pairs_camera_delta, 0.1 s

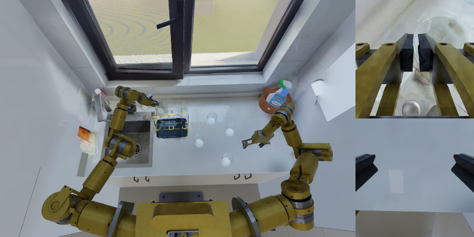R 474 184 1162, 2 47 88, 100 -6 1, 91. L -151 -109 1298, 41 8 91, 65 67 -35, 6. Camera 1189, -2 -45 -89

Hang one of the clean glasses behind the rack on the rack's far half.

R: rotation rx=+0.0 ry=-0.1 rz=+0.0 | L: position x=-1 y=+0 z=+1 rotation rx=+0.0 ry=+0.0 rz=+0.0 grip=-6
